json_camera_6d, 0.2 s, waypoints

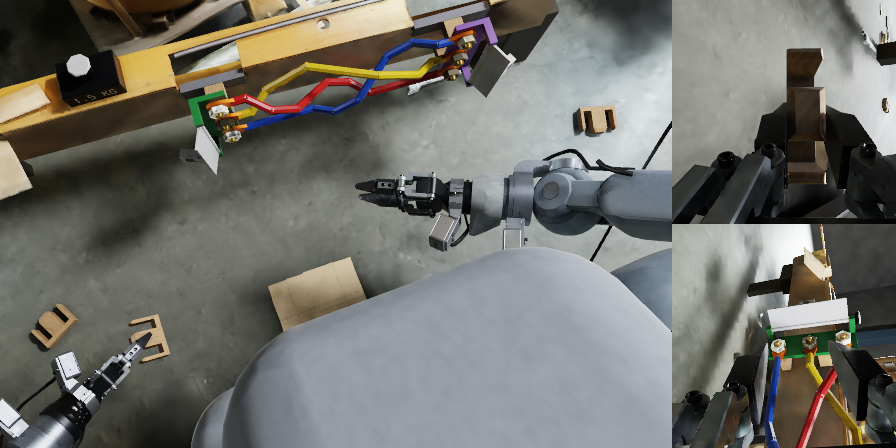R 44 -49 921, -98 -7 21, -17 -32 -93, 42. L -323 195 1018, 47 -57 67, 54 -41 -73, 20. Camera 1206, 0 -17 -98
{"right": {"position": [0.044, -0.049, 0.921], "rotation": [-0.130, 0.945, -0.299, -0.173, -0.319, -0.932], "gripper": 0.042}, "left": {"position": [-0.323, 0.195, 1.018], "rotation": [-0.695, -0.710, -0.115, 0.543, -0.414, -0.730], "gripper": 0.020}}

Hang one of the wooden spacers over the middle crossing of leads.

{"right": {"position": [0.015, -0.020, 0.923], "rotation": [-0.058, 0.946, -0.318, -0.203, -0.323, -0.924], "gripper": 0.042}, "left": {"position": [-0.292, 0.163, 1.005], "rotation": [-0.733, -0.677, -0.064, 0.455, -0.419, -0.786], "gripper": 0.000}}
